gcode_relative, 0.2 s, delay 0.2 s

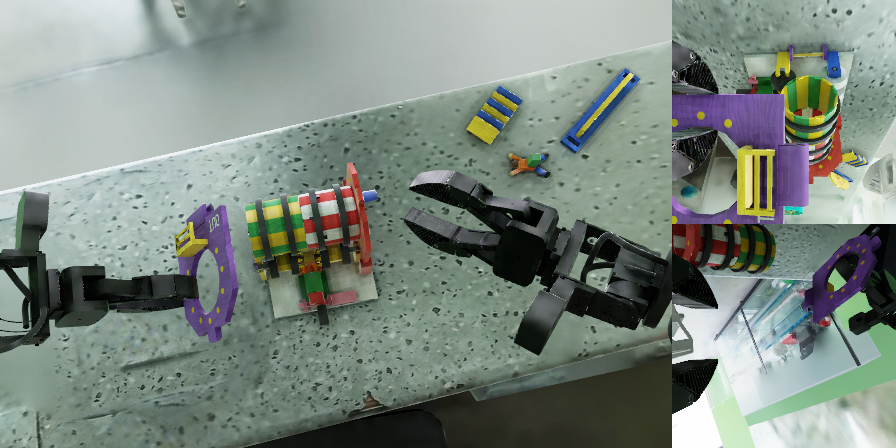R 388 -154 317, 60 77 -21, 46 -12 88, 45. L 353 156 206, 2 -81 -58, 1 -58 82, 31. Camera 148 -13 1018, 31 -5 -95, -17 -99 0

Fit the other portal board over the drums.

T1 G91 G1 X-0.6 Y13.7 Z9.0 A0.9 B-5.1 C1.1 S46.2
T2 G91 G1 X9.5 Y-25.6 Z10.9 A-4.3 B-0.2 C-0.5 S0.0
